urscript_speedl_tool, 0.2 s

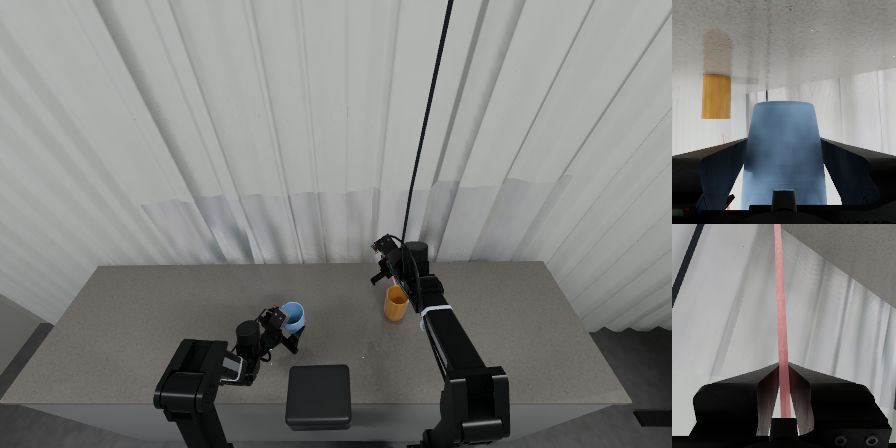R 133 697 538, -31 52 80, -84 25 -49, 7. L -160 887 420, 60 38 71, -77 0 64, 71. Camera 1043, -2 71 70, 100 3 0

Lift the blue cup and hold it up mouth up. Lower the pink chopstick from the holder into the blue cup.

speedl(in_tool([-0.119, 0.041, -0.045, -0.15, -0.05, 0.07]), a=5) # right
rq_move(255) # right
speedl(in_tool([-0.042, -0.023, 0.011, 0.00, 0.02, -0.01]), a=5) # left
rq_move(88) # left
